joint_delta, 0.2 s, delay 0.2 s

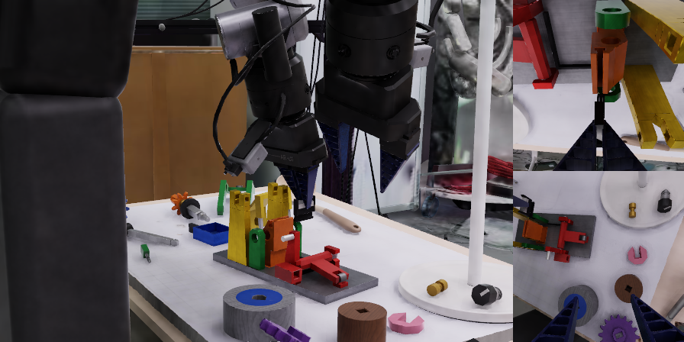R joints 6 -86 23 -136 -62 37 -63, 250 -227 203, 33 42 -84, 39 -87 -28, 55. L joints -86 24 -106 -97 52 63 146, 333 33 100, 25 6 -97, -22 98 0, 8. Camera -261 -909 385, 47 86 -21, 88 -48 0

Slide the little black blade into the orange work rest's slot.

R500500500500500500500501 L501497498484487510479492
